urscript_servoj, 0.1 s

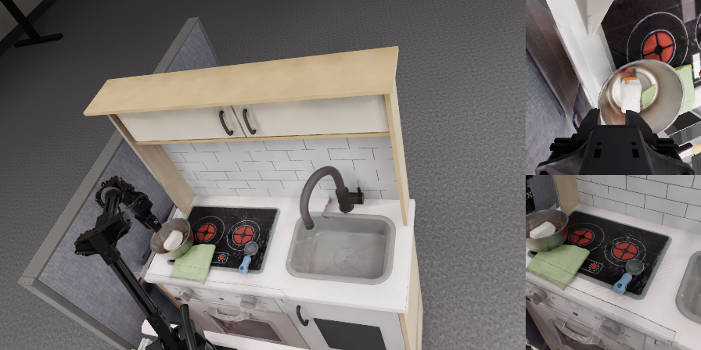R joints 41 28 -9 -4 80 59, 287 237 150, -8 -18 -98, -30 -93 20, 29. Camera -185 -508 952, 57 42 -70, 28 -91 -31
servoj([0.7191, 0.4906, -0.1598, -0.0685, 1.3967, 1.0317])
rq_move(111)

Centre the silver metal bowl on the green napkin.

servoj([0.7296, 0.5388, -0.2277, -0.0831, 1.4383, 1.0516])
rq_move(137)
